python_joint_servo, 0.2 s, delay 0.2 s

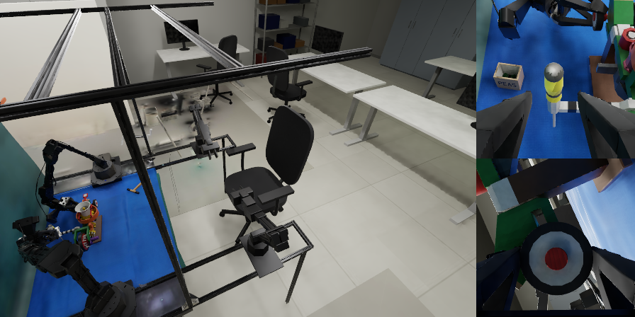R joints -55 34 27 61 91 -44, 123 -164 78, -86 48 -19, -2 -40 -92, 50. L joints 44 -5 34 -77 34 101, 209 76 216, -3 -87 -49, -100 3 1, 34. Camera -346 1033 1182, -32 -70 -63, -91 42 0
right.servo_j([-0.966, 0.588, 0.468, 1.071, 1.595, -0.764])
right.gripper.move(0.050)
left.servo_j([0.775, -0.089, 0.586, -1.350, 0.590, 1.756])
left.gripper.move(0.034)

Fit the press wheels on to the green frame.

right.servo_j([-0.950, 0.591, 0.449, 1.086, 1.588, -0.748])
right.gripper.move(0.009)
left.gripper.move(0.035)
